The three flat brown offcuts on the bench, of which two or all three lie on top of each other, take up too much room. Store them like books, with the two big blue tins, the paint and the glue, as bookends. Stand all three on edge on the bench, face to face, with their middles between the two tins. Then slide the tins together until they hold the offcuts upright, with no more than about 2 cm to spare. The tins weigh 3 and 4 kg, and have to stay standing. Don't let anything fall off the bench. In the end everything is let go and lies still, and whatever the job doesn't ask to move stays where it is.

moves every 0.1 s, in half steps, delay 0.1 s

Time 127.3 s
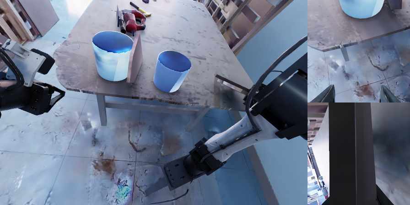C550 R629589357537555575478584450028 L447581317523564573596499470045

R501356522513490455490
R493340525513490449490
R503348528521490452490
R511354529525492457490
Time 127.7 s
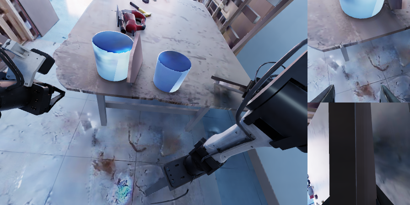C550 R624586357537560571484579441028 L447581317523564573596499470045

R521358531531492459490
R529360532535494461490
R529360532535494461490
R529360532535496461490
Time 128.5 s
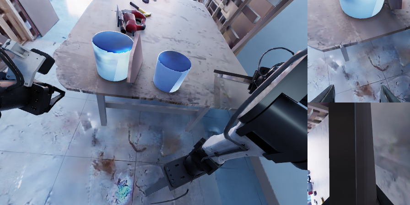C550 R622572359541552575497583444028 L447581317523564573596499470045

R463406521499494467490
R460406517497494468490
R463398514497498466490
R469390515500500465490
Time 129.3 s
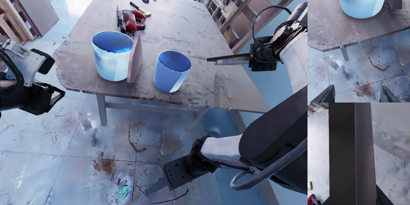C550 R602549363542553574524572435028 L447581317523564573596499470045

R469400511501500468490
R468402512502500466490
R468406514502500466490
R468412519501498468490
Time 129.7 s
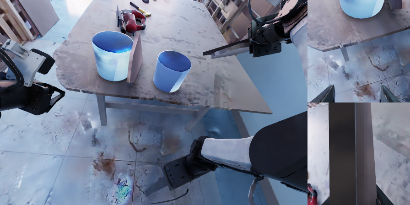C550 R591537363541552575538565434028 L447581317523564573596499470045

R491438520502504475490
R516462522504510480490
R532484521506516485490
R537492520506518487490
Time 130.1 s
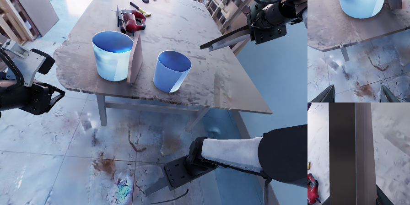C550 R585531362540551576546561435028 L447581317523564573596499470045

R533486525509516489490
R531480529514514489490
R529476528516512489490
R522470525517510490490
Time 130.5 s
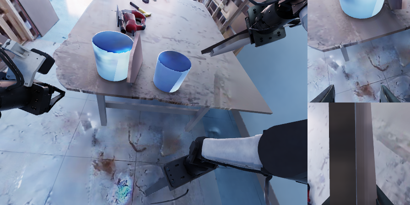C550 R587533363544553572544557431028 L447581317523564573596499470045

R516468522518506493490
R511472520518504495490
R505478518514502497490
R503486514510500498490
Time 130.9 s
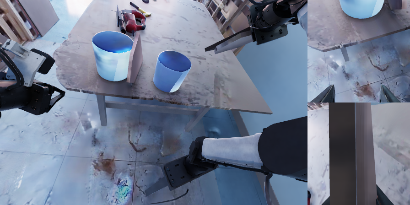C550 R589531364548549573544559432028 L447581317523564573596499470045

R500492511506498501490
R499494508
R499494508
R499492508
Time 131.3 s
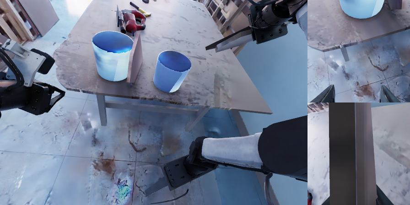C550 R589531365548548574544559433028 L447581317523564573596499470045

R499490508506498501490
R497490507506498501490
R497490507506498501490
R497490507506498501490
R497488507506498501490
R499488506507500499490
R499488506505500498490
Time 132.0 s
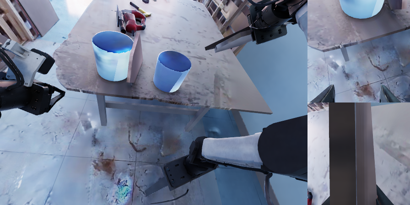C550 R589531365547548574544560433028 L447581317523564573596499470045

R500488504505500498490
R502488505
R475486507499492493490
R445484511490482487490
R419484510482474481490
R410484507477472479490
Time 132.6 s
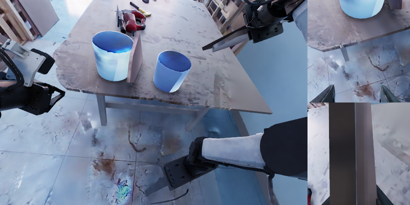C550 R584531367544549575550557434028 L447581317523564573596499470045

R417482496477474479490
R429482489475480476490
R436484487476482474490
R436488487475480472490
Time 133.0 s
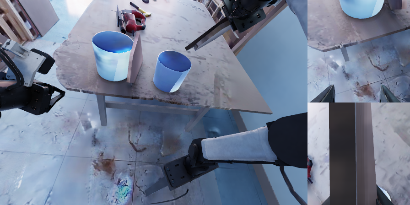C550 R566530370532553578566547441028 L447581317523564573596499470045

R435490489475478472490
R436490487476478470490
R438490486477476468490
R441490485477476468490
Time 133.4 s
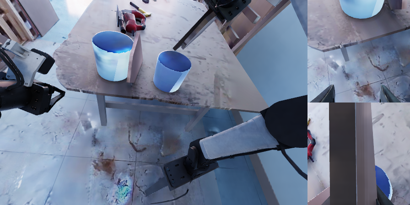C550 R548527372521558579581535453028 L447581317523564573596499470045

R444492484478476466490
R444496484477474464490
R444504482477474462490
R445510480476472459490
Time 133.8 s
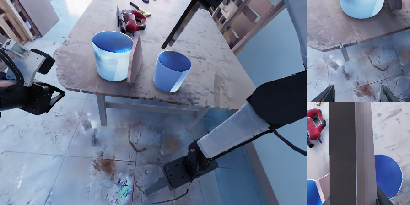C550 R535525373512561578590526465028 L447581317523564573596499470045

R448520479476474459490
R450526480476474459490
R455538487476478459490
R459546493476480461490
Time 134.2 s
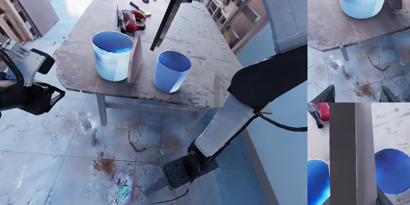C550 R518527373504566575598514483028 L447581317523564573596499470045

R473562501474486460490
R482572505473490462490
R499584506468494462490
R509590504467496461490
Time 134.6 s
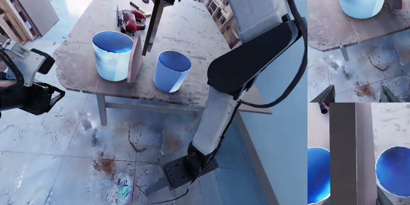C550 R509536378504571570599503490028 L447581317523564573596499470045

R519592502466498463490
R524594500464500462490
R524590504468502464490
R524588510471502468490
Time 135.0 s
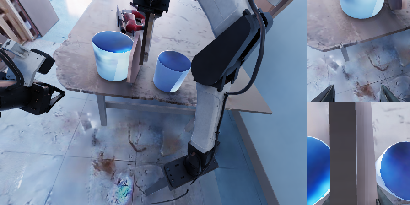C550 R505550384509578562600494492028 L447581317523564573596499470045

R525586509476502470490
R523582508479502473490
R528556497484502478490
R530564487482502477490
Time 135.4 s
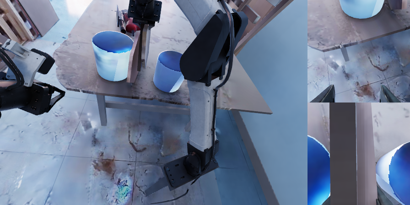C550 R503560389512580558599491492028 L447581317523564573596499470045

R536572478480502476490
R539576471479502473490
R543548466480500476490
R541526466485500478490
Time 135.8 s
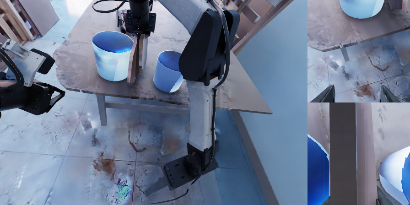C550 R501571391514582555599488492028 L447581317523564573596499470045

R539514467489500480490
R541518466489502480490
R544514460489502480490
R542508459489500480490
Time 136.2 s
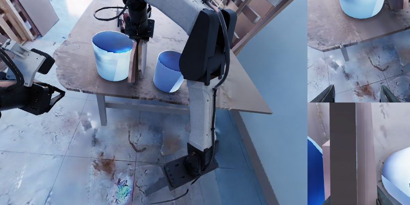C550 R502577392515583554599488492028 L447581317523564573596499470045

R538500458490500483490
R536504457488500482490
R536510457486500481490
R535510459486500481490
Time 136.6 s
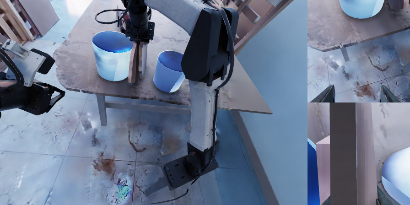C550 R502578392515582555599488492028 L447581317523564573596499470045

R535510459486500481490
R535510459486502481490
R535510459486502481490
R535510459485502480490
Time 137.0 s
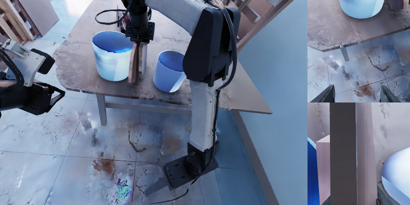C550 R502578392514582555599488492028 L447581317523564573596499470045

R535510459485502480490
R535510461485502480490
R535510461485502480490
R536510463484502482490
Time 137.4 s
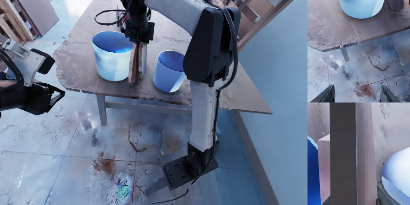C550 R502578391515581556599487492028 L447581317523564573596499470045

R536510463484502482490
R535510465484500482490
R534510467483500484490
R530510472485500485490
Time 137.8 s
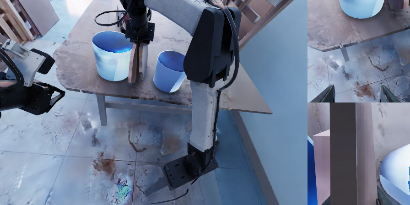C550 R503578390517582555598485492028 L447581317523564573596499470045

R524508475488500488490
R517506481491500492490
R515506487492500492490
R511504490493500495490
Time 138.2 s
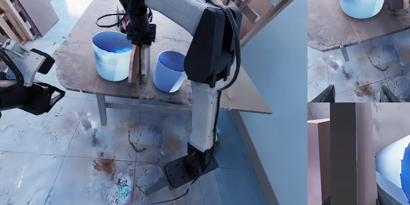C550 R505578388520583552598481492028 L447581317523564573596499470045

R508504491495498496490
R505504493
R502504495
R502504496
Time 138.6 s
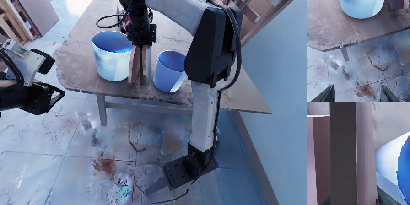C550 R506578387521583551598479493028 L447581317523564573596499470045

R499504497
R499504497
R498504499
R498504499
R497518492491500500490
R497532486485498500490
R492536483484498497505
R488542484481498494500
R488540484481498494514
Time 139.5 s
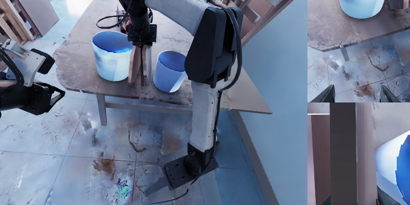C550 R506578387522583551598479493028 L447581317523564573596499470045

R490540487483500495500
R487540494486500498496
R484548497487500499490
R483550499487500501495
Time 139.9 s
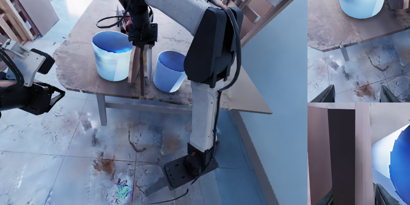C550 R507577385524584549597476494033 L447581317523564573596499470045

R482550501487500501500
R482548501487500501500
R486546498488500501500
R489530495492500503511
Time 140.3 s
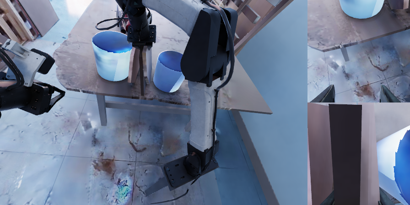C550 R506582385525585546597474495030 L447581317523564573596499470045

R493512495496500505511
R498506495497500501506
R502504496
R503504497
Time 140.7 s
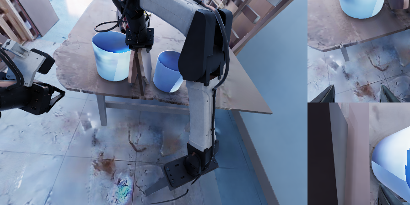C550 R505583385523586545597476495040 L447581317523564573596499470045

R503504497
R498490490
R492474483
R489446476
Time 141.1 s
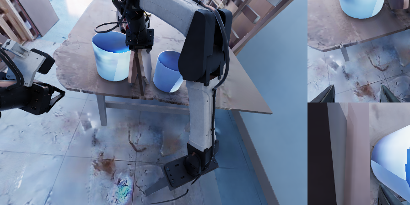C550 R505583384524586544597476495040 L447581317523564573596499470045

R489422471503500497500
R485408480510496502500
R485410489513490506500
R485418509518480510500
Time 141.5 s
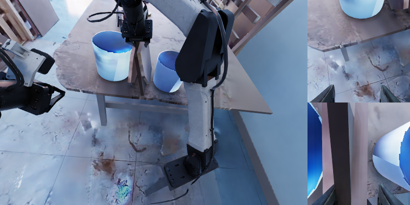C550 R501573381521586546598478497040 L447581317523564573596499470045

R479414528525472517500
R489404535531462524500
R500390535535456530500
R531400529534456528500
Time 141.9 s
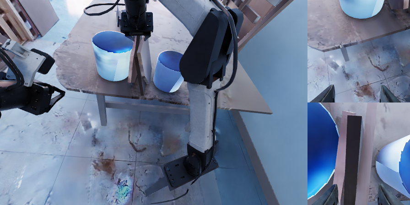C550 R501566382509585553598484509040 L447581317523564573596499470045

R547412527534456526500
R556438518530456522500
R554452517528456521500
R550458520528458521500
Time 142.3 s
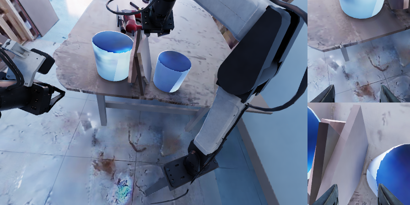C550 R514562382494581558597491523040 L447581317523564573596499470045

R549462522527458523500
R549462522527458523491
R551460522528458521491
R549460522531458520488
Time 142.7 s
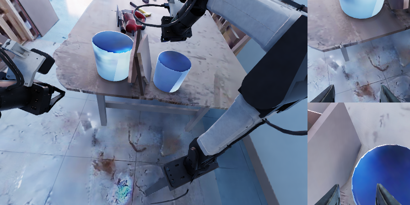C550 R527564382482579558594497533035 L447581317523564573596499470045

R549460522532456521493
R550464520535456520490
R550464520536456518493
R547466516538456517489
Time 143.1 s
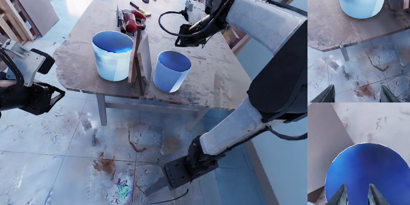C550 R541567384468575558590504544021 L447581317523564573596499470045

R548466514541454516493
R550474511544456515492
R551480509542458514495
R549492508542458514490
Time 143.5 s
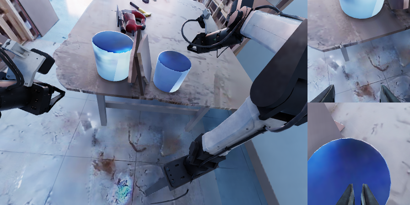C550 R554569384455566560583506555008 L447581317523564573596499470045

R546502509540458513493
R543518506540460513500
R540524502539460515500
R533532499537460514500
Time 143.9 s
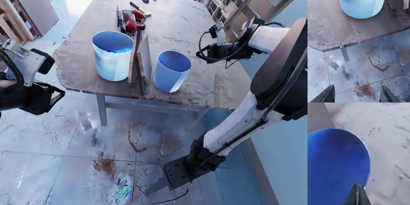C550 R565575384443556560576506565000 L447581317523564573596499470045

R528536501536462513500
R516542503535464515500
R510546502531466518500
R501522503527474514500
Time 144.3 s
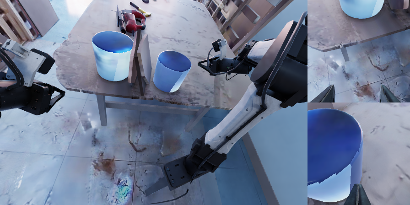C550 R572588384430546555564505576000 L447581317523564573596499470045

R497516507527478514500
R493504512527482512500
R495508515527482512500
R498502514522488510500
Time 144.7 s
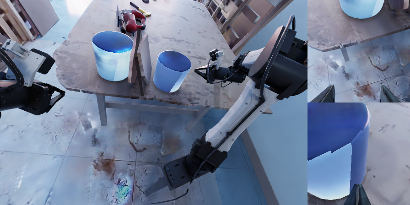C550 R571596384424540551557506582000 L447581317523564573596499470045

R495494517523490508500
R490484518521492507500
R486486518520492509500
R485494515516492509500
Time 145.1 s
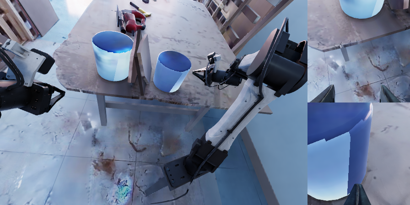C550 R571598385422537551556503583000 L447581317523564573596499470045

R482496512513492510500
R481498509511492509500
R481498509511494509500
R482498507511494509500
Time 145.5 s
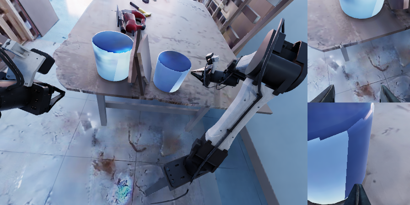C550 R569600386421535550554502584000 L447581317523564573596499470045

R484494506509494508500
R489490506509496510500
R491486505509496510500
R492484503507496509500
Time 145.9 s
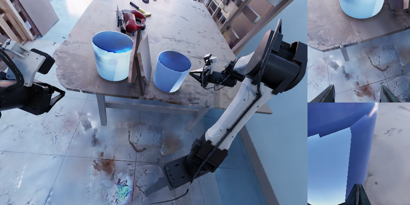C550 R568601386420534549553501585000 L447581317523564573596499470045

R492486503507496509500
R492486503508496508500
R494488504506498507500
R497490503505498504500
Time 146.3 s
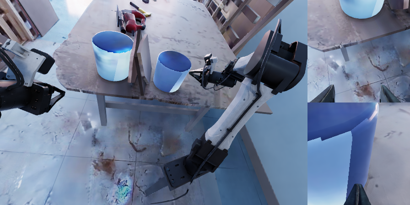C550 R567601387419532549552501585000 L447581317523564573596499470045

R499494502
R499496502
hold
hold
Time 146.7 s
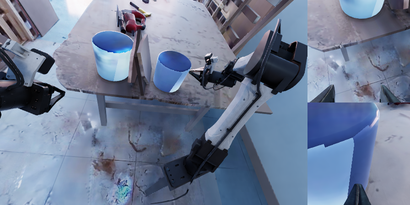C550 R567600387418529549552501586000 L447581317523564573596499470045

hold
R488498503
R472498503500498500500
R458494497499494506500
R453488488498492510500
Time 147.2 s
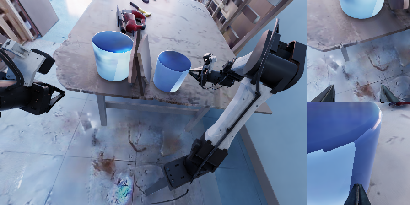C550 R564601387417529548551501586000 L447581317523564573596499470045

R448482484496490514500
R431476479495484517500
R420474478495482517500
R408474475497480516500
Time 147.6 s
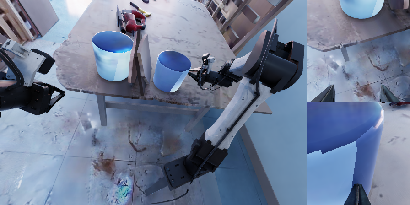C550 R564601388417528549551503586000 L447581317523564573596499470045

R396472472496480518500
R391470470496478518500
R386470470495476517500
R390470472497476516500
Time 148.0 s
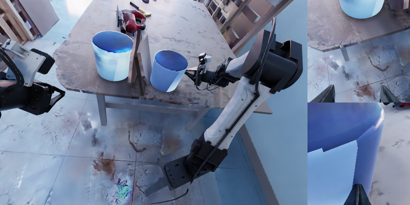C550 R558601388416527548550503586000 L447581317523564573596499470045

R390470472498476514500
R386470470498476514500
R380470470498474514500
R377470466498472514500
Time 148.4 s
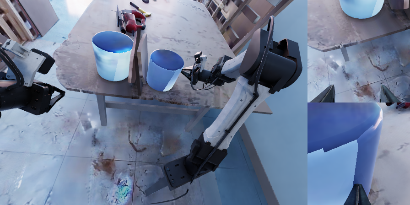C550 R553601388417528548551502586000 L447581317523564573596499470045

R376468463498470514500
R378468460497470516500
R385468459497470516500
R392466457499470517500
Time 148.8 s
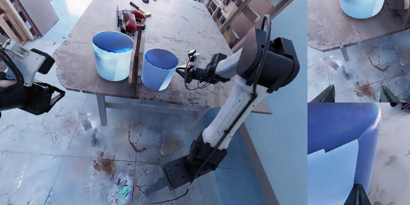C550 R547601389416528547550503587000 L447581317523564573596499470045

R398464453499468517500
R402464451499468517500
R400464450499466517500
R398464449501464518500
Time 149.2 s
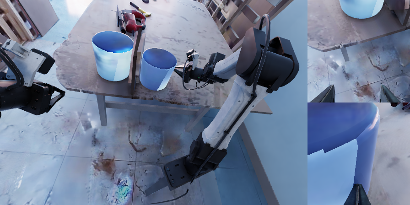C550 R546601389417528548551504586000 L447581317523564573596499470045

R396464448501462518500
R396464448501462518500
R410466456503468514500
R426472464501474512500
R442474473503480508500
R454478480503486503500
R463480484504490502500
R465482485504490502500
R473482488503492499500
R478484490503494497500
R484484493503496497500
R490486493504498495500
R495486496504500495500
R501488498502502495500
R503488499503502493500
R503488499503502493500
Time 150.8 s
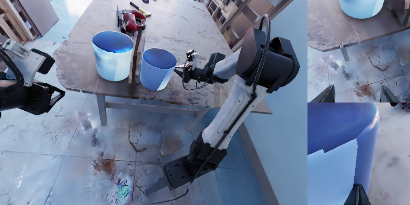C550 R546601389417529548551504586000 L447581317523564573596499470045

R503486499505502493500
R504484502507502494500
R503482503507502494500
R503482503507502494500
